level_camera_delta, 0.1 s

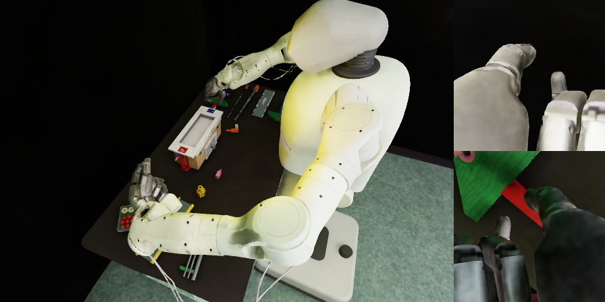R -69 826 1071, 4 96 26, 94 5 -35, 29, tips -32 -77 200, -28 -111 199, -15 -76 100, 4 -80 92, 22 -87 79. L -240 564 436, 12 -37 92, -48 79 38, 32, tips -35 84 195, -33 123 194, -12 79 98, 5 80 91, 24 86 80. Camera 863, 0 76 65, 100 0 0

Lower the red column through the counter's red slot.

R500505501500500500503t500500500i500500500l500500500 L500500500500500500501t500500500i500500500m500500500r500500500
